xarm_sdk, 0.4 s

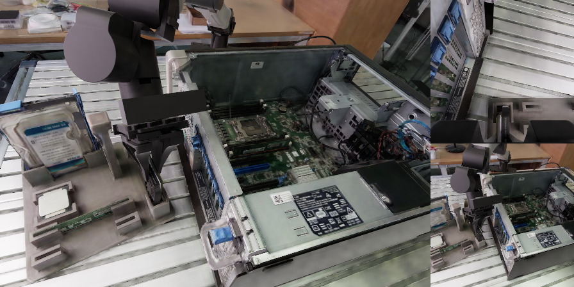R 584 -119 68, 56 23 -79, 50 -86 10, 13. Camera 816 -47 397, -68 7 -73, -1 99 11
arm.set_servo_cartesian([584.5, -119.1, 67.9, 172.7, -36.7, 34.6])
arm.set_gripper_position(149)

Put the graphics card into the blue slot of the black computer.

arm.set_servo_cartesian([582.2, -117.1, 97.1, 171.3, -38.2, 35.8])
arm.set_gripper_position(0)
